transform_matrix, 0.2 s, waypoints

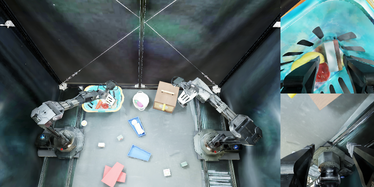R 209 -282 251, -3 -2 -100, 67 -74 0, 61. L 294 203 65, 28 -32 -90, -58 -81 11, 44. Camera -222 7 1252, 43 -1 -90, 1 -100 2
right matrix: 0.744 0.667 -0.030 0.209 0.667 -0.745 -0.022 -0.282 -0.037 -0.004 -0.999 0.251; gripper: 0.061
left matrix: 0.765 -0.581 0.279 0.294 -0.494 -0.807 -0.324 0.203 0.413 0.110 -0.904 0.065; gripper: 0.044

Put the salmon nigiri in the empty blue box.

right matrix: 0.748 0.663 -0.032 0.209 0.663 -0.748 -0.033 -0.283 -0.046 0.003 -0.999 0.251; gripper: 0.062
left matrix: 0.764 -0.581 0.282 0.300 -0.491 -0.806 -0.330 0.195 0.419 0.114 -0.901 0.048; gripper: 0.043
